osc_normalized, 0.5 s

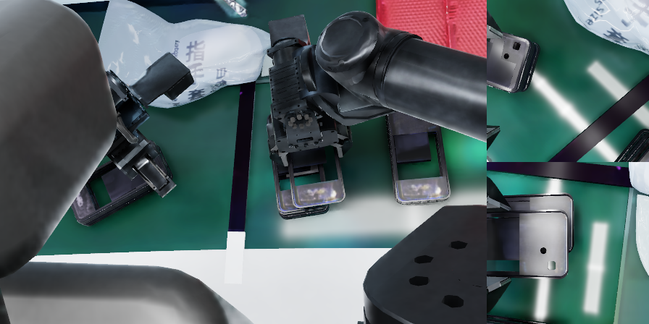R 346 -87 53, 0 0 -100, 17 -99 0, 73. L 318 158 55, -1 1 -100, -68 -73 0, 93. Camera 4 -192 879, 36 23 -91, 8 -97 -21

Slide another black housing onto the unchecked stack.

[0.055, -0.454, -0.002, 0.003, 0.004, -0.055, -0.13, 0.025, -0.217, -0.004, -0.008, -0.002, 0.229, -0.76]
